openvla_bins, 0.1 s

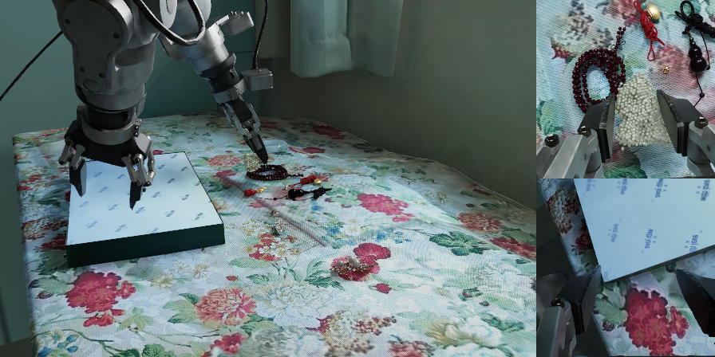R -205 25 671, -23 66 72, 96 25 8, 64. L -14 -43 949, 39 80 46, 31 35 -88, 34. Camera 367, 0 -93 -37

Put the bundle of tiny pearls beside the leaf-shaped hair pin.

128 128 128 128 128 128 165 132 130 124 129 130 130 68
